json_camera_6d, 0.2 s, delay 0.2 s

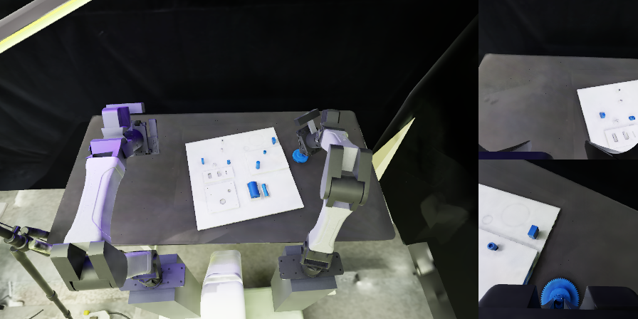R 248 -33 1073, -35 -4 94, 85 -45 29, 12. L -296 -37 866, -3 -25 97, 100 -6 1, 73. Camera 926, -2 -56 -83
{"right": {"position": [0.248, -0.033, 1.073], "rotation": [-0.407, -0.894, -0.185, 0.846, -0.446, 0.294], "gripper": 0.012}, "left": {"position": [-0.296, -0.037, 0.866], "rotation": [-0.052, -0.966, -0.252, 0.998, -0.058, 0.014], "gripper": 0.073}}

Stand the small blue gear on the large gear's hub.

{"right": {"position": [0.248, -0.034, 1.077], "rotation": [-0.415, -0.888, -0.199, 0.841, -0.457, 0.290], "gripper": 0.000}, "left": {"position": [-0.296, -0.037, 0.866], "rotation": [-0.053, -0.967, -0.251, 0.998, -0.058, 0.014], "gripper": 0.073}}
